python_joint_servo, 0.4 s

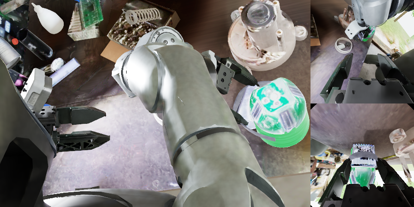R joints -96 4 127 52 49 75 68, 238 -125 51, -25 -56 -79, 92 -38 -2, 56. L joints -14 46 10 -32 -43 71 -59, 192 82 147, 11 -89 -45, -78 -36 52, 61. Camera -27 -202 705, 38 31 -87, 0 -94 -34
right.servo_j([-1.683, 0.074, 2.223, 0.902, 0.856, 1.317, 1.184])
right.gripper.move(0.056)
left.servo_j([-0.236, 0.808, 0.167, -0.565, -0.747, 1.234, -1.027])
left.gripper.move(0.061)

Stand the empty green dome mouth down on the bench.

right.servo_j([-1.683, 0.077, 2.227, 0.904, 0.857, 1.320, 1.185])
right.gripper.move(0.082)
left.gripper.move(0.062)
